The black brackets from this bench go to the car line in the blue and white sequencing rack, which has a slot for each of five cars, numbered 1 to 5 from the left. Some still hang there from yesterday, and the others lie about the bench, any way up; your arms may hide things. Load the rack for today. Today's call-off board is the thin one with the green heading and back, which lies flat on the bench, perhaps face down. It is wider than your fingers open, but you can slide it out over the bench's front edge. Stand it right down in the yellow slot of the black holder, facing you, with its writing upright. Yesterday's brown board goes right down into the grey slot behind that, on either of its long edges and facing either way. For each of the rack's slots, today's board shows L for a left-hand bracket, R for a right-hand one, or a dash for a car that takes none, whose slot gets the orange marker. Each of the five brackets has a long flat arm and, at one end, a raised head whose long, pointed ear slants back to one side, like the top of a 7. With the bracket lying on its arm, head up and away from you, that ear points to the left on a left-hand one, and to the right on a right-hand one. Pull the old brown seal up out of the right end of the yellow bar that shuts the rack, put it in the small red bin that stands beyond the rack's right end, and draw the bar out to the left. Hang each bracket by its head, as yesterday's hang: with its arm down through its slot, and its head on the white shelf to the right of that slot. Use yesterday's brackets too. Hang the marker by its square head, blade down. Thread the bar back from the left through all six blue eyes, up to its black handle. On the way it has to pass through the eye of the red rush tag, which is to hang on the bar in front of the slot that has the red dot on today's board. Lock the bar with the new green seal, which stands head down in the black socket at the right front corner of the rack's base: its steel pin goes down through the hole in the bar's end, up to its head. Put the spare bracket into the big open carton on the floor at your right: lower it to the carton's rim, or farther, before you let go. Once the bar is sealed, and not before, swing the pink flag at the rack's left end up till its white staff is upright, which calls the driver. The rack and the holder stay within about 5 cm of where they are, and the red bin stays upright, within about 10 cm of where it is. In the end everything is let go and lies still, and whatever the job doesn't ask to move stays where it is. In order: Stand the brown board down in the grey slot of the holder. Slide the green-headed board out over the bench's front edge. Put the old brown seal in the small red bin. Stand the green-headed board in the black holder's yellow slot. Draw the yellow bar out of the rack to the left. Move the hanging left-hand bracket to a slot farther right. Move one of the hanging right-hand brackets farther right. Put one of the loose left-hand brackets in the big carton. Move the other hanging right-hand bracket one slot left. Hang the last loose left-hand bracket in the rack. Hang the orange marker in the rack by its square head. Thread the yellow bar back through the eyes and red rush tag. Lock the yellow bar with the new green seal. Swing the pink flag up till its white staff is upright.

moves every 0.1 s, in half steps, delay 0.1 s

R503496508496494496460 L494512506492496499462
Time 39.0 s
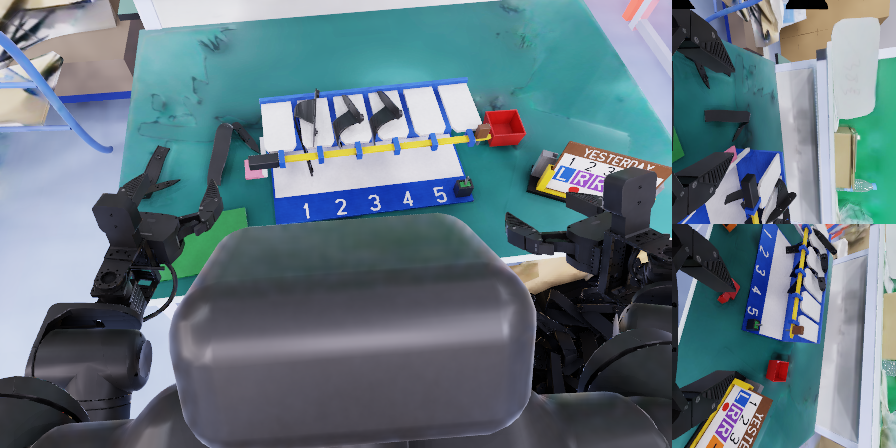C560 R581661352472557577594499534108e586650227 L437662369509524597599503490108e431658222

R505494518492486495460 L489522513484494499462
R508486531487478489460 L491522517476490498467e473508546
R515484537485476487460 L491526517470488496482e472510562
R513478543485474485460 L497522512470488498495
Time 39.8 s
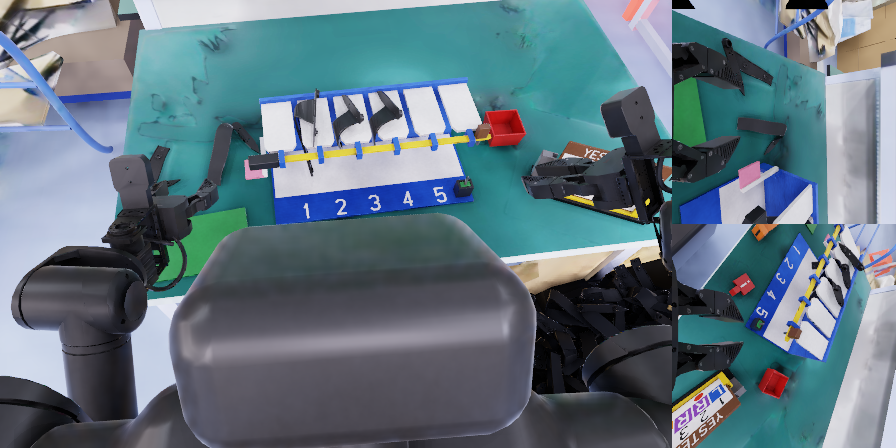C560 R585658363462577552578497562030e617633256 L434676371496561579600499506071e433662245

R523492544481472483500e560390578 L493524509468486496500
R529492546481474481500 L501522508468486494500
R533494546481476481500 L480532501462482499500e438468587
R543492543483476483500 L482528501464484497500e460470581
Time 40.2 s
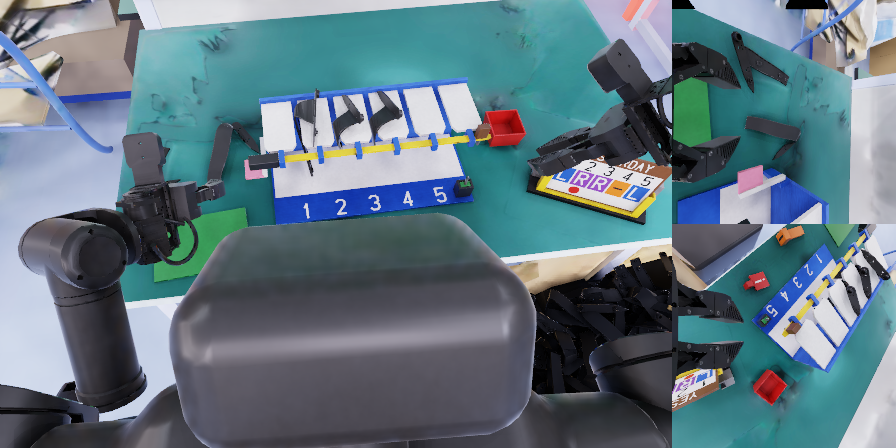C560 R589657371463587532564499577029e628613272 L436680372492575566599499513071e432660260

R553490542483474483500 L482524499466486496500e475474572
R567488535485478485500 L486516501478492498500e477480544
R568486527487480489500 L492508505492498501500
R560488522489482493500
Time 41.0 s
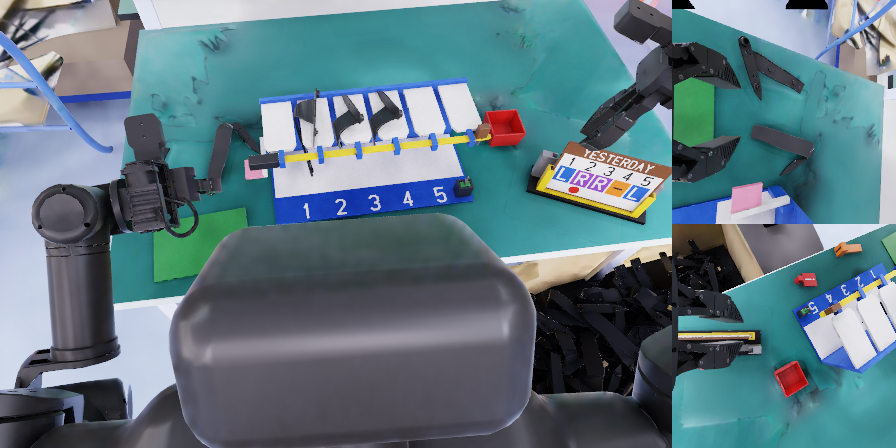C560 R613656380472596502536509593028e623601292 L433684372489585552598501520071e422655269

R496530504e502490502 Le457488489
R498532496 Le445484488
R496524498
R494520498 L506502498
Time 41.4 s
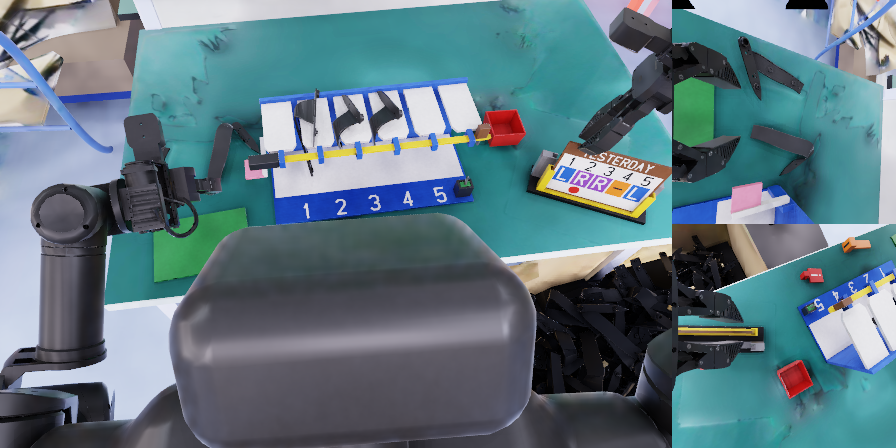C560 R613661382472596501535509593028e623600293 L433683372488585552598501520071e417653268

R492518499 Le455482493
R492518499 Le447478492
R494516498e500492504 L496502498
R494514498e500490504
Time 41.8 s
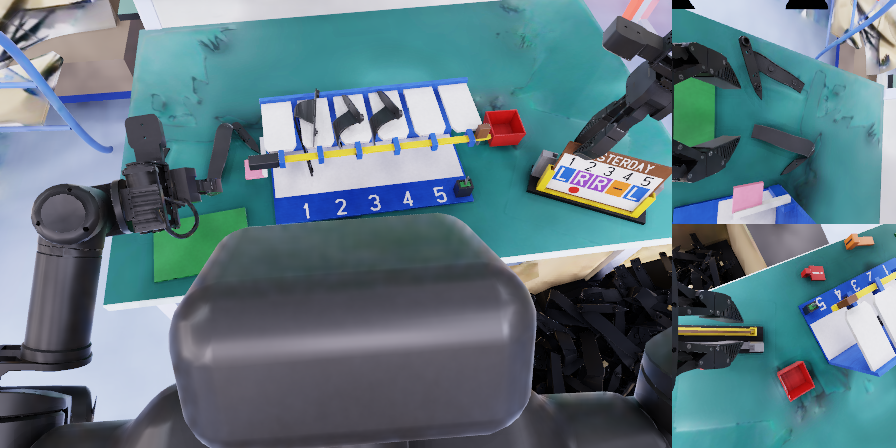C560 R612664381472596501535509593028e623601293 L433684372489585552598501520071e412652268

R500510500
R498510500 Le468484496
R496506500 Le470486496
R496504498
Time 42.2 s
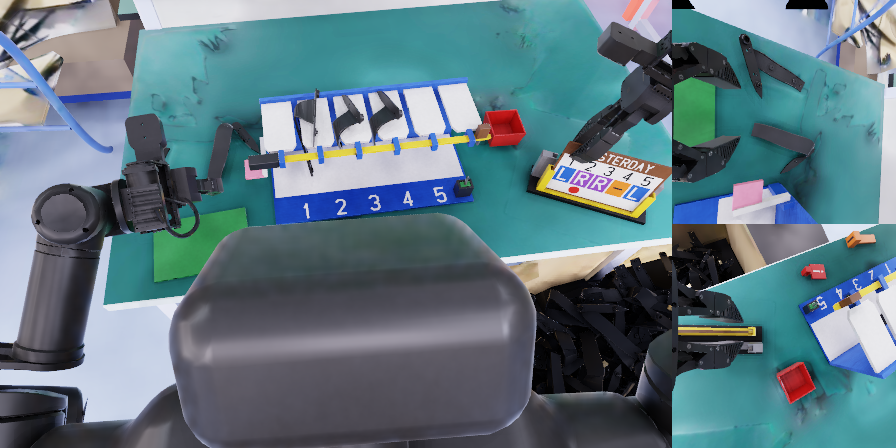C560 R612666381472596501535509593028e623600293 L433684372489585552598500520071e410650268

R496502500
hold
hold
hold
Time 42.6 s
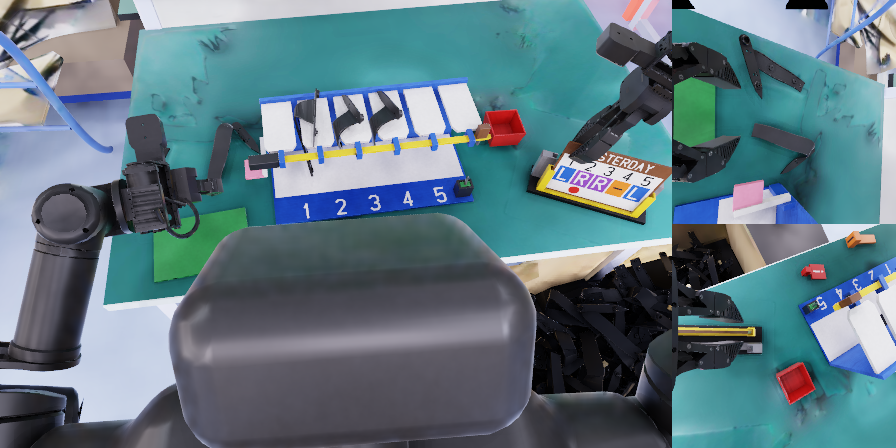C560 R612667381472596501535509593028e623600293 L434684372489585552598500520071e409650268

hold
hold
hold
hold
R500500500498500500471 L500518500
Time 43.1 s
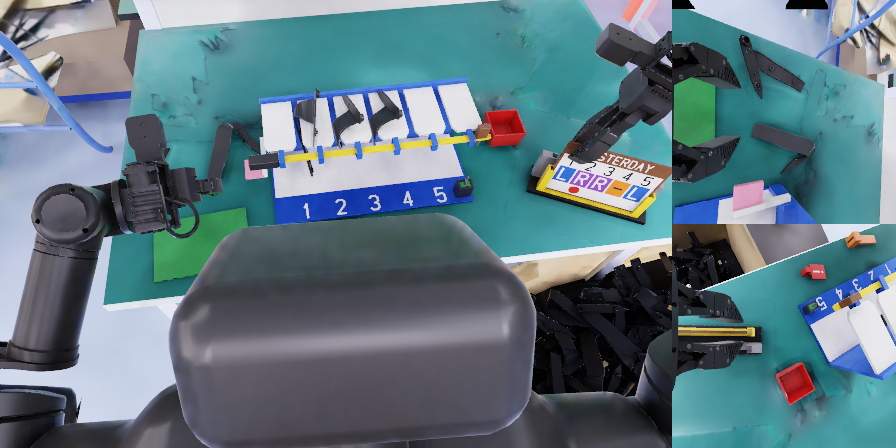C560 R612667381472596501535509593028e623601293 L433684372489585552598501520071e408650267

R500500500498500500471 L500534500
R500500502500500498481 L500532496
L500526496
L500524498
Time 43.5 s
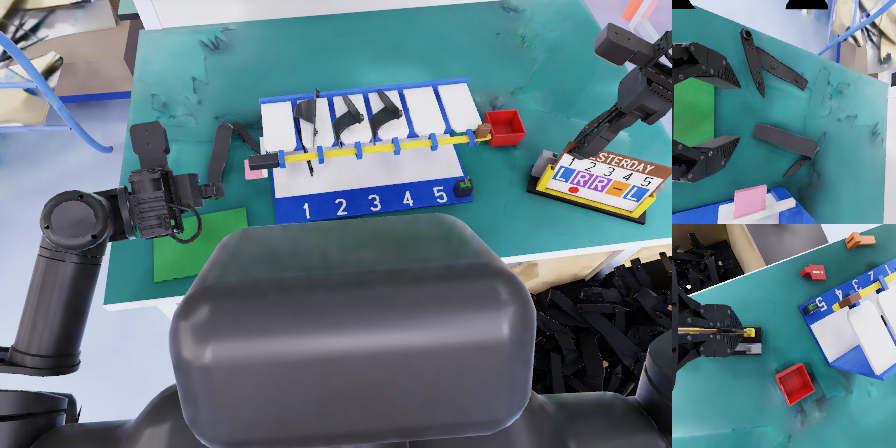C560 R611667381472596500535510593004e622601294 L433688373489584553598500520071e409650266

L500526496
L500522496
Re504486498 L500520496
Re504486498 L498518496
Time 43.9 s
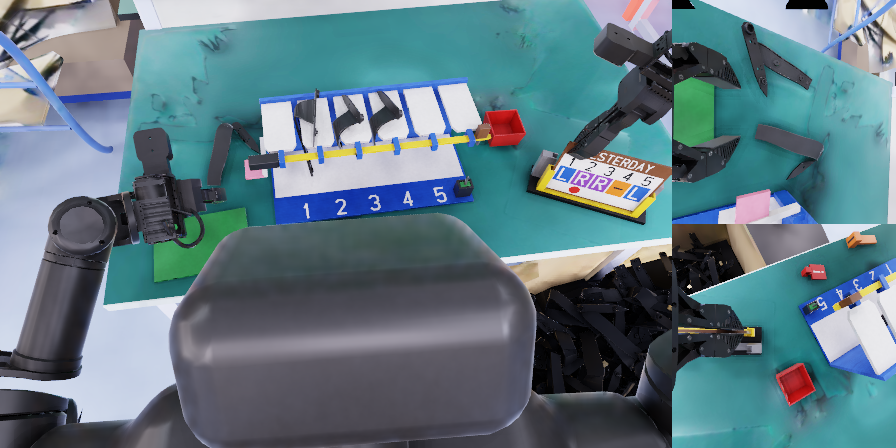C560 R611667382473596500535510593004e623600294 L434692373489584553598500520071e409651265

L498518496
L498518498
L498514498
L498510496
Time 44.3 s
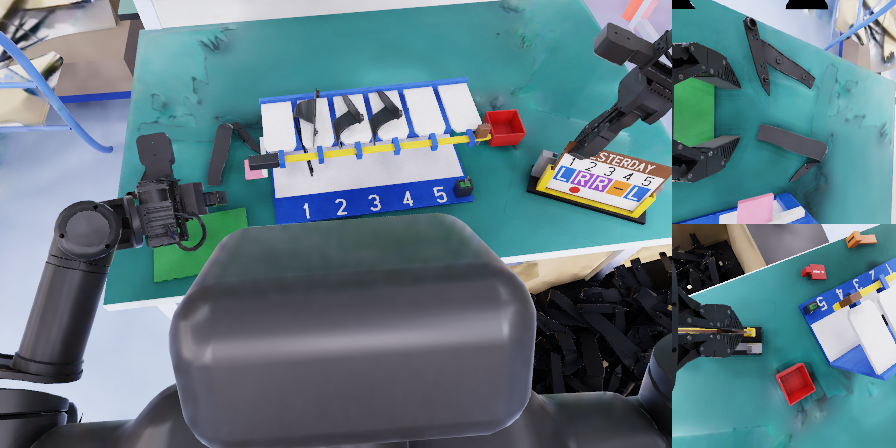C560 R612667381473596500535510593004e623599294 L434694373489584552598500520071e409651264

L498506498
L498504498
L496504498
L496504498
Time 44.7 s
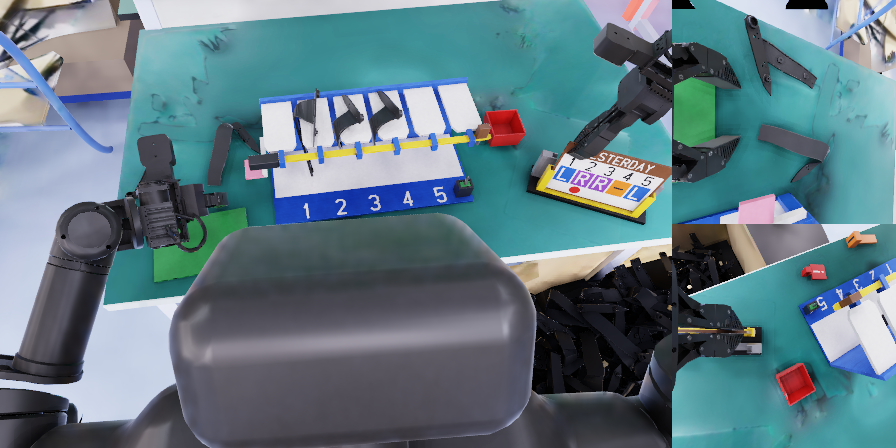C560 R612667381473596500535510593004e623599294 L434694372489585552598500520071e409651263

L498504498
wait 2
R502482500 L501502488
R502464500502500500496 L504502474
R502452502 L507502461
R500452502504500500496 L511502455
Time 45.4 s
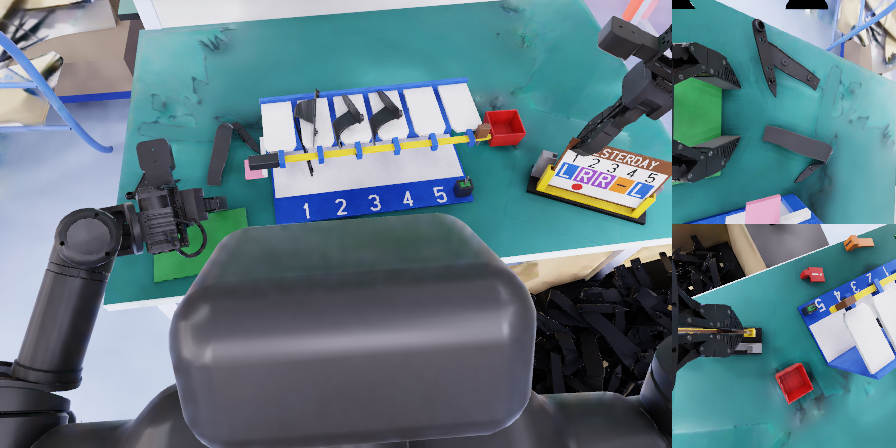C560 R612663381473596500535509593004e624597293 L434695369489585552598500520071e409652261

R500450502506500498496 L513502451
R500452502508500497496 L512502449
R500468502 L508502467
R505476512 L506502472
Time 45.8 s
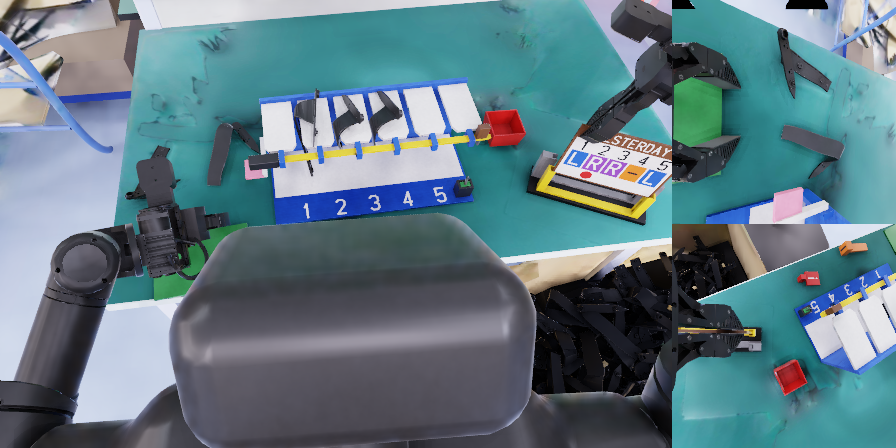C560 R612654381474597504534506594004e625595292 L436695361489585552598500520071e408653253

R506478522502500500496 L506502470
R504480524 L508502469
R501486516504500500496e497484508 L506502477
R503492516e497484508 L505502482
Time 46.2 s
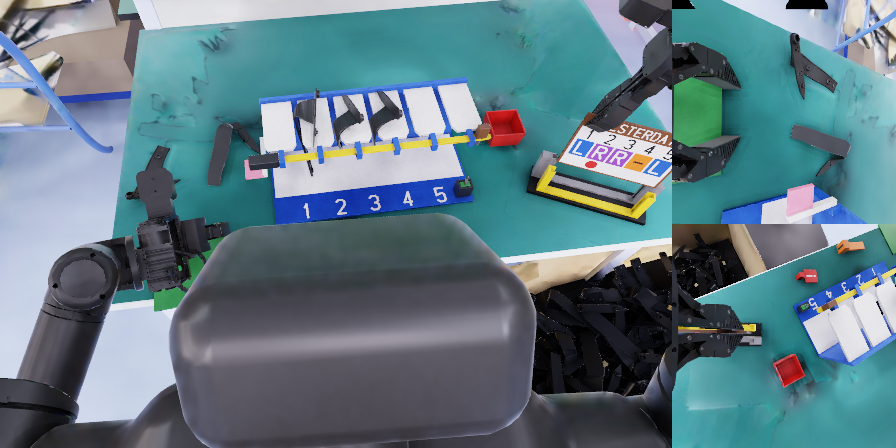C560 R613651384474596505535504594004e624594294 L437695356489584552598500520071e408653249

R509496513 L505502482
R503498514 L505502484
R501500512 L505502484
R501500514 L503502484
